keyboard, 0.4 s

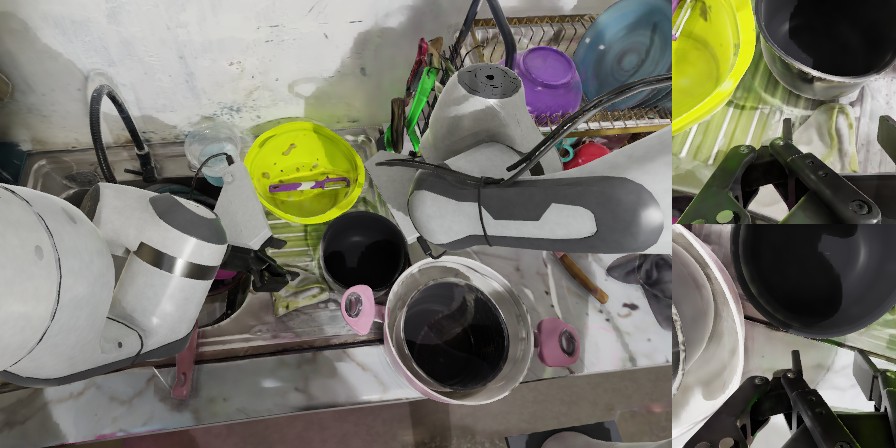R 179 681 351, -3 100 -1, -41 0 91, 45. L -43 711 284, 63 76 15, 38 -14 -92, 66. Camera 809, 5 89 45, 100 -6 0

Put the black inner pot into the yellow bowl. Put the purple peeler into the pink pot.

R> a6 r21 s35 k2 q8 l2 x8 L> a6 r19 w17 k3 e2 j12
